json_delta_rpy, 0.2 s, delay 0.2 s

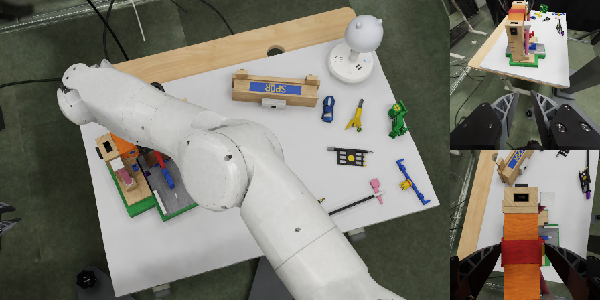R 498 23 220, 5 -25 -97, -98 -20 0, 72. L 389 327 222, 15 -61 -78, -97 -24 0, 21. Camera 83 -37 1230, 31 -8 -95, -26 -96 0

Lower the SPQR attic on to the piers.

{"right": {"position": {"x": -0.7, "y": 1.6, "z": 6.8}, "grip": 1.00}, "left": {"grip": 0.28}}
